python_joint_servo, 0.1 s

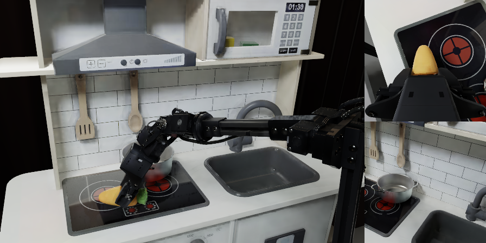R joints 24 5 11 26 53 -53, 314 202 44, 20 48 -86, 91 -41 -2, 35. Camera -201 334 410, 83 -40 -38, -42 -91 3
arm.servo_j([0.422, 0.094, 0.196, 0.453, 0.920, -0.930])
arm.gripper.move(0.035)

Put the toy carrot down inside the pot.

arm.servo_j([0.420, 0.049, 0.118, 0.409, 0.996, -0.871])
arm.gripper.move(0.000)
